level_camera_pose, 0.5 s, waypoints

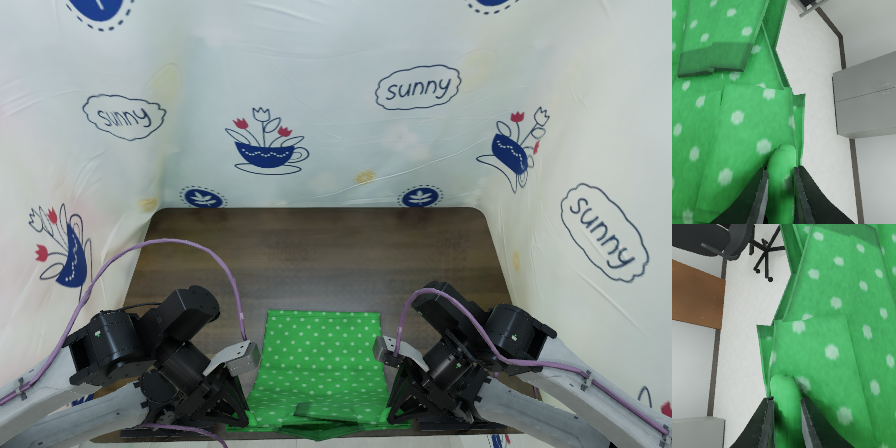R 108 627 63, -68 48 -56, 0 76 65, 12. L -131 627 58, 71 47 -53, 2 -76 -65, 12. Camera 880, 2 83 56, 100 -3 0
R527657266432548444500576565012 L467657264571547447502424435012

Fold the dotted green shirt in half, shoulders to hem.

R526665283432549445501575566000 L467665284565552444500426432000
